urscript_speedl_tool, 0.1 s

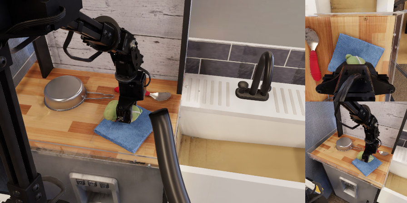R -50 438 414, 0 100 -1, -19 -1 -98, 29. Camera 618, 0 70 71, 100 0 0

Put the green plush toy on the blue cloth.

speedl(in_tool([0.010, 0.000, 0.024, 0.00, 0.00, 0.00]), a=5)
rq_move(142)
